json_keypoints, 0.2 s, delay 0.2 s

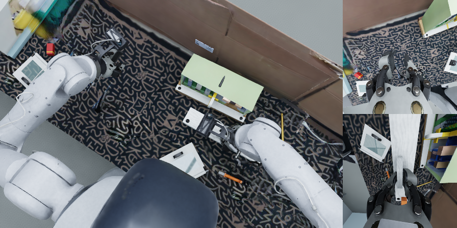R 367 -77 191, -2 26 -96, 100 5 -1, 13. L 398 346 218, 60 -16 -79, -26 -97 0, 21. Camera 185 14 1272, 14 9 -99, 53 -85 0
{"right": {"points": [369.9, -108.9, 307.1, 350.7, -78.2, 191.5, 383.6, -76.7, 191.2]}, "left": {"points": [326.6, 365.6, 311.8, 393.0, 326.6, 217.5, 403.7, 365.9, 217.5]}}

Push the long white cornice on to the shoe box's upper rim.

{"right": {"points": [416.2, -60.9, 318.3, 402.7, -30.4, 202.6, 422.6, -28.7, 202.5]}, "left": {"points": [326.6, 365.6, 311.8, 392.9, 326.0, 217.5, 403.8, 366.4, 217.6]}}
